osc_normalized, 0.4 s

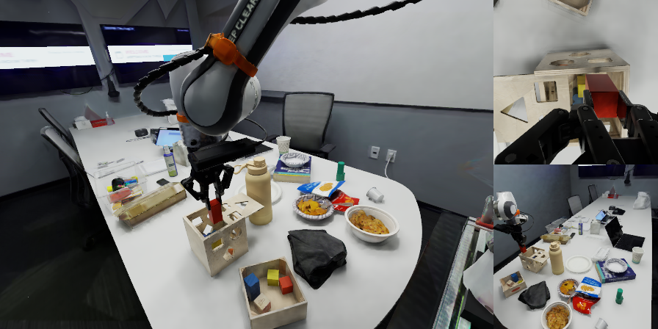R 525 263 229, 0 1 -100, 11 99 1, 29. Camera 108 469 542, 71 -56 -42, -65 -76 -9

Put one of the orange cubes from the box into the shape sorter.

[0.057, 0.013, -0.070, 0.002, -0.013, 0.038, 1.00]
